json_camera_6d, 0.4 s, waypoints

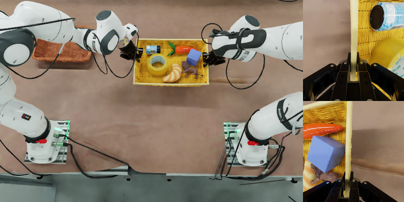R 289 -191 1212, -32 35 88, 95 17 27, 12. L -77 -222 1247, 36 38 85, 93 -10 -34, 12. Camera 1185, 0 -38 -93
{"right": {"position": [0.289, -0.191, 1.212], "rotation": [0.058, -0.922, 0.382, 0.946, 0.173, 0.274], "gripper": 0.012}, "left": {"position": [-0.077, -0.222, 1.247], "rotation": [0.048, -0.919, 0.392, 0.933, -0.099, -0.345], "gripper": 0.012}}

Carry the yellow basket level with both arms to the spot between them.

{"right": {"position": [0.186, -0.184, 1.233], "rotation": [0.051, -0.925, 0.375, 0.941, 0.170, 0.291], "gripper": 0.000}, "left": {"position": [-0.183, -0.204, 1.251], "rotation": [0.036, -0.924, 0.380, 0.940, -0.099, -0.328], "gripper": 0.000}}
